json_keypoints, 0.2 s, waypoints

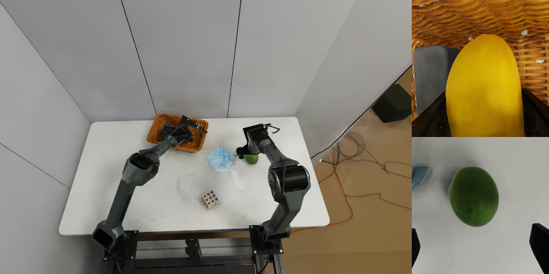R 355 -288 112, 20 -13 -97, 18 -97 17, 100. L 516 84 49, 51 25 -83, -27 -86 -43, 58. Camera -132 -49 1020, 54 -2 -84, -4 -100 -1
{"right": {"points": [331.2, -271.9, 228.6, 344.4, -229.9, 102.0, 366.3, -345.9, 122.4]}, "left": {"points": [455.4, 54.4, 147.7, 505.7, 50.7, 32.2, 526.7, 117.6, 65.2]}}

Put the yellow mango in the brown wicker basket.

{"right": {"points": [331.2, -271.8, 228.6, 344.4, -229.8, 101.9, 366.3, -345.8, 122.4]}, "left": {"points": [455.6, 54.4, 147.8, 510.6, 65.7, 39.6, 522.1, 102.6, 57.8]}}
